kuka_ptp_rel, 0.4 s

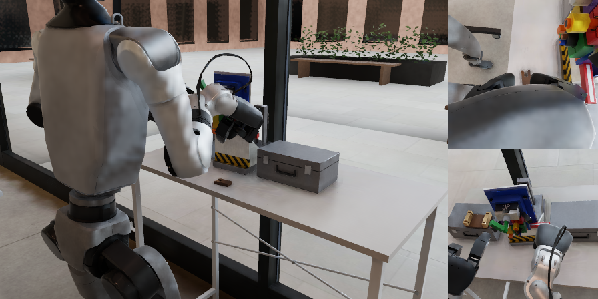R joints -18 -12 29 -24 -75 54 46, 291 -58 127, 2 55 -84, 100 5 6, 20, tips -24 73 127, -24 101 124, -56 47 56. L joints -7 40 -61 -29 98 54 20, 256 73 193, 87 -9 -49, 35 -59 72, 90, tips 17 25 125, 17 131 130, 44 34 51. Camera -389 -638 381, 72 62 -30, 65 -76 0

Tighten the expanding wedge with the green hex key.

R: PTP_REL {A1 -2.91, A2 3.93, A3 5.32, A4 24.73, A5 0.63, A6 -5.96, A7 -16.61}
R: GRIP(26.0)
L: PTP_REL {A1 -1.75, A2 0.96, A3 -2.47, A4 0.08, A5 -0.49, A6 2.40, A7 -0.33}
L: GRIP(87.4)
